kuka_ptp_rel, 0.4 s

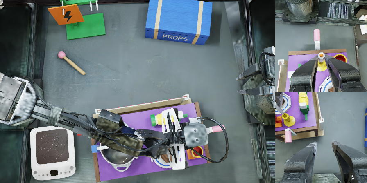R joints 3 -62 47 -2 60 2, -5 -268 272, -2 70 -71, 100 3 1, 28. L joints -19 25 -19 32 41 -45, -136 -145 227, 9 -76 -64, -99 -14 2, 11. Camera -163 12 949, 21 1 -98, -2 -100 -1

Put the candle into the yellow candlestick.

R: GRIP(28.1)
L: PTP_REL {A1 -0.02, A2 0.12, A3 0.59, A4 0.47, A5 -0.58, A6 -0.61}
L: GRIP(0.0)
